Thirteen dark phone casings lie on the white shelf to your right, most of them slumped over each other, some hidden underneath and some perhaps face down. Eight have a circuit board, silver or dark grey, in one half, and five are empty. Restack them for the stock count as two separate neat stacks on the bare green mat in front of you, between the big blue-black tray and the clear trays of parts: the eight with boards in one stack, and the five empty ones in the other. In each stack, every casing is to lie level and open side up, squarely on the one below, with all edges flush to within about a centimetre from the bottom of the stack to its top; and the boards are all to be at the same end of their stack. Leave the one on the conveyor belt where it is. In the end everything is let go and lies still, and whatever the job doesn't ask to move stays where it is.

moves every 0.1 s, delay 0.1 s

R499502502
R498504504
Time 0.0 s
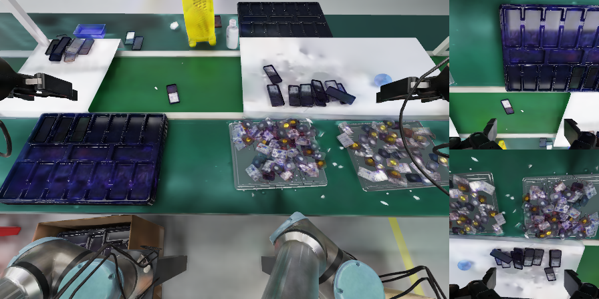C563 R595583323504586550400505501087 L409584324499587549400500499088

R493513516497500500500
R489523528495499500500
R481538546492499500492
R475550561490498500492
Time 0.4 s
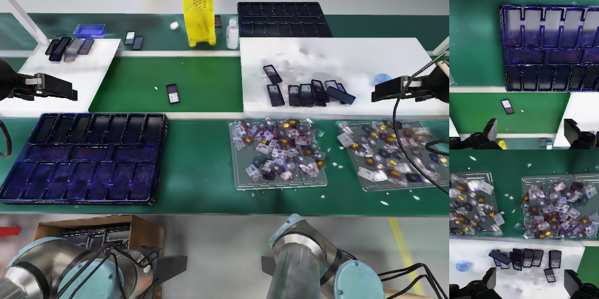C563 R593585327504587548400505501087 L409584324499587549400500499088

R470560574489498500492
R466567581488498500490
R464571585487497500500
R462571588487497500500
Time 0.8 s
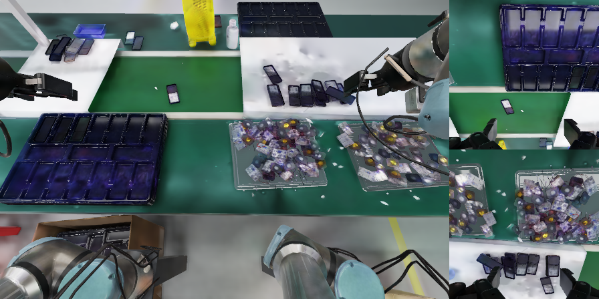C563 R587599343503592540400504499079 L409584324499587549400500499088

R462572588486497500500
R462573589486497500500
R462573589486497500500
R462574589486497500500
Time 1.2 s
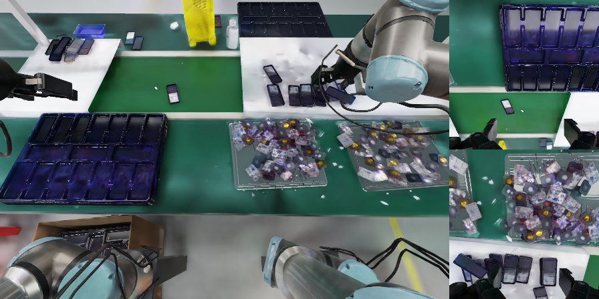C563 R579616364502596529400503496077 L409584324499587549400500499088

R462574589486498500500
R462574589486498500500
R462574589486498501500
R462574588486497501500
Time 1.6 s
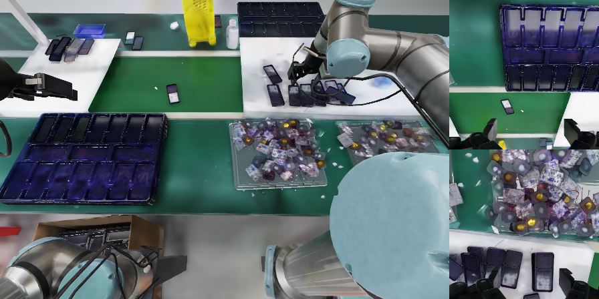C563 R570633385501598518400503493077 L409584324499587549400500499088

R464572585486497501500
R465569581487497501500
R471559568489498501500
R476548555491498501500
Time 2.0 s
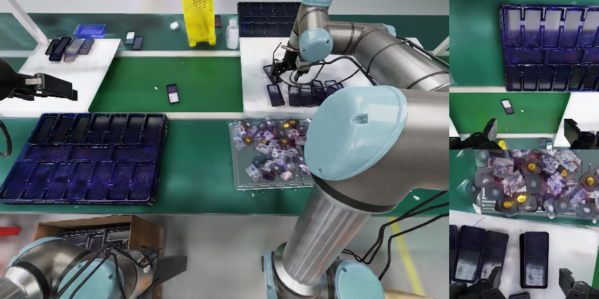C563 R561650406500600506400501491077 L409584324499587549400500499088

R483533537494499500500
R489521524496499500500
R493512513
R496506507
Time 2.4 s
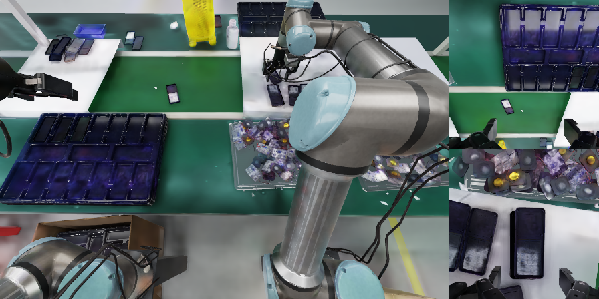C563 R557659416500600500401500489077 L409584324499587549400500499088

R498503503
R499502502
hold
hold
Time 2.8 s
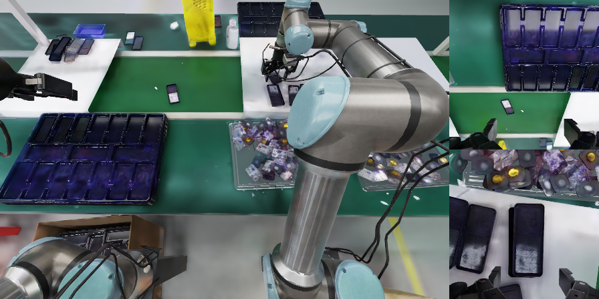C563 R556660417500600500401500489077 L409584324499587549400500499088

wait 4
R500501498
R500502496
R502508488
R503513481
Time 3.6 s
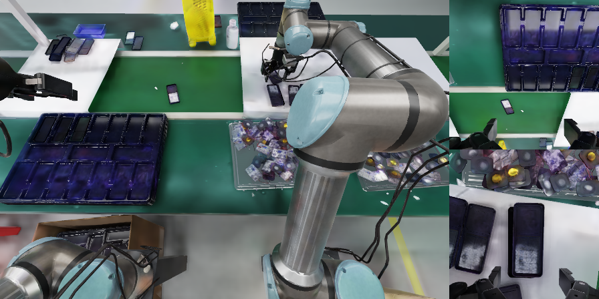C563 R556661417500600499401500489077 L409584324499587549400500499088

R504519474
R506525470
R506527474
R505526480
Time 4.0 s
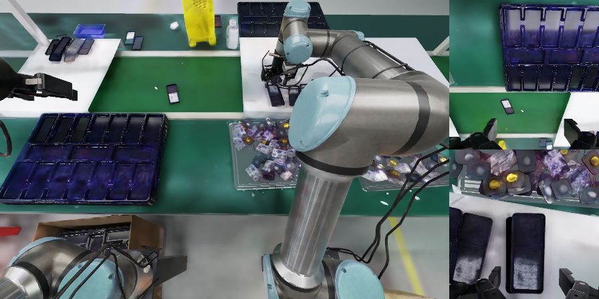C563 R556665412500600499401500489077 L409584324499587549400500499088

R503520487
R502514492
R502508496
R502504498
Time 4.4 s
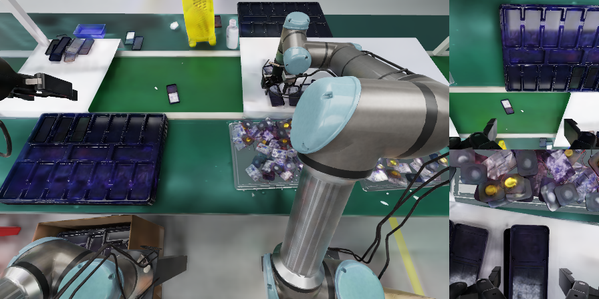C563 R557671408500600499401500489077 L409584324499587549400500499088

R502501499
hold
hold
hold
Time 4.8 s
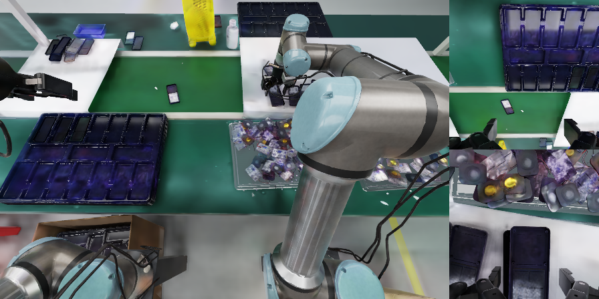C563 R557672408500600499401500489077 L409584324499587549400500499088

R501499500501500500460
R500499500500500500460
R500499500500500500460
hold
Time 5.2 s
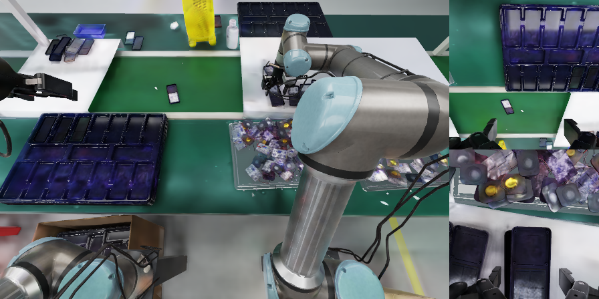C563 R558672408500600500401500489070 L409584324499587549400500499088

R500499500500500500460
R500499500500500500460
R500493501500500500460
R500487501500500500460
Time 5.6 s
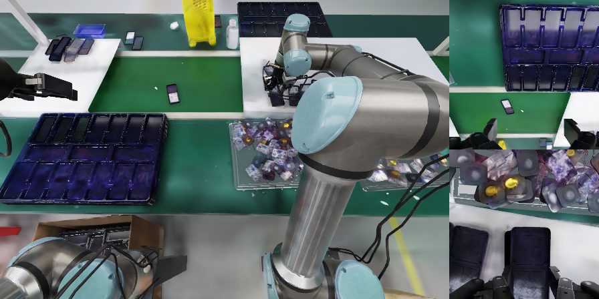C563 R558671407500600500401500489052 L409584324499587549400500499088

R499474500
R498463500
R490461495500495500490
R481462489500491500490
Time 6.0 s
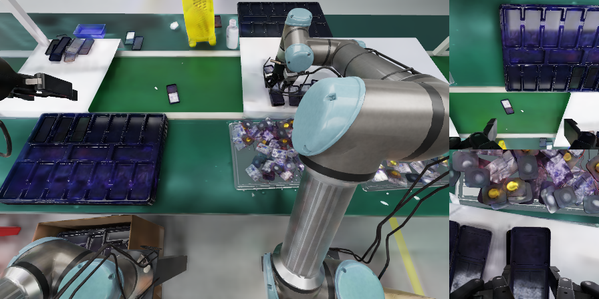C563 R558666408500600500401500489052 L409584324499587549400500499088

R460472477500480500490
R442482467500472500490
R424490456500463500490
R411496448500457500490
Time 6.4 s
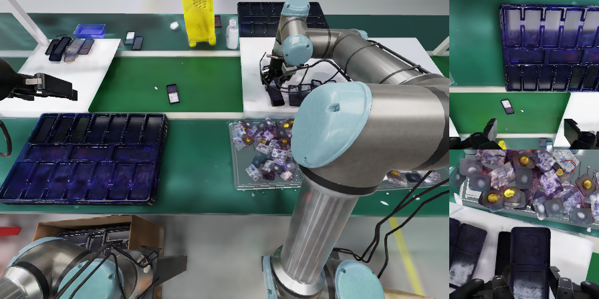C563 R550658403500600500403500476052 L409584324499587549400500499088

R403499444500453500490
R399500441500451500490
R397501439500450500490
R396501438500449500490
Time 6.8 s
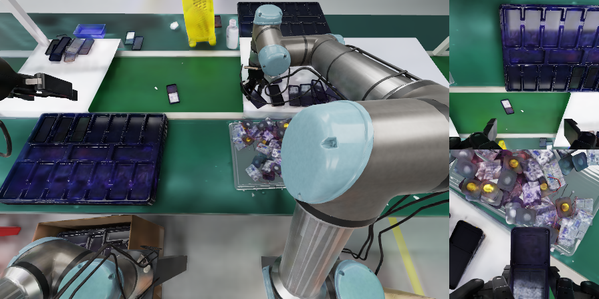C563 R527658390500600500419500442052 L409584324499587549400500499088

R396502438500449500490
R396503438500449500490
R397511439500450500490
R398518439500450500490
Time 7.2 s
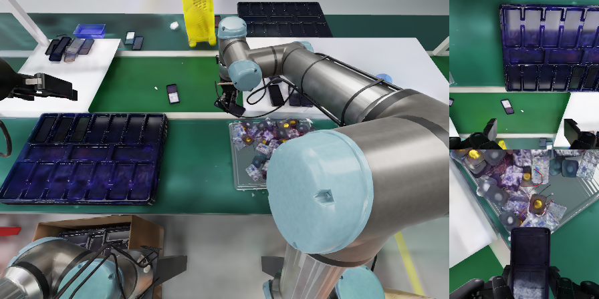C563 R503658376500600500450500413052 L409584324499587549400500499088

R408533445500455500490
R419547451500460500490
R440559463500471500490
R458567474500479500490
